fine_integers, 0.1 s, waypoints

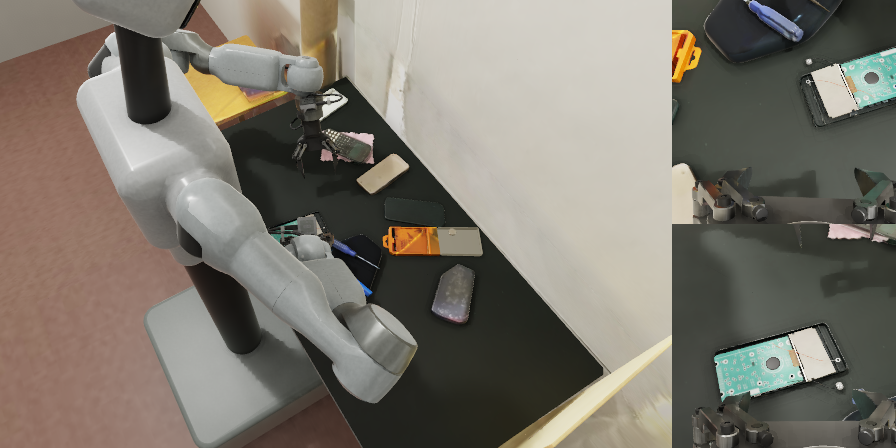R 237 -77 92, 25 57 -78, 91 -41 -1, 89. L 374 91 87, -13 -48 -87, -90 42 -9, 89. Camera -59 -719 1286, 27 45 -85, 86 -52 0
23684,-7746,9210,-22449,-14416,-7788,8869,37396,9128,8714,14346,-23108,4905,8940

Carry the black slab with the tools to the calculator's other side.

19911,-20429,9315,-24241,-12506,-8026,8928,40328,-4611,8798,9072,-26049,3392,8940
